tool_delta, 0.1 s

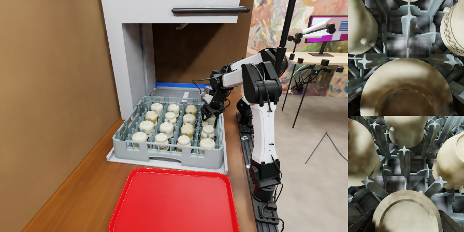R 195 516 1002, -57 72 -40, -57 1 82, 54. L 176 519 896, -23 92 33, 81 0 58, 72. Camera 624, -1 49 87, 100 2 0

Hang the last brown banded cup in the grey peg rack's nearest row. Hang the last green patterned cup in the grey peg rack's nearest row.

R499499501500500501459 L497499501500499501459
